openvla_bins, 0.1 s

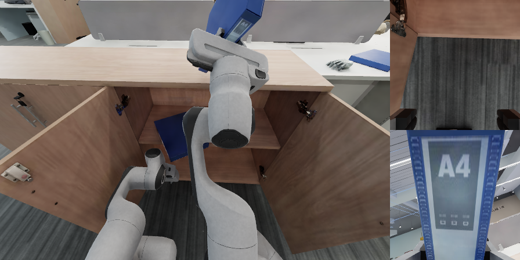R 89 -241 381, 8 -93 35, 95 18 27, 37. L -191 306 870, 1 72 70, 100 2 -3, 78. Camera 1168, 0 -70 -71

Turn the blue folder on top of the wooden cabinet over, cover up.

129 128 128 129 135 120 0 128 119 120 135 129 122 120
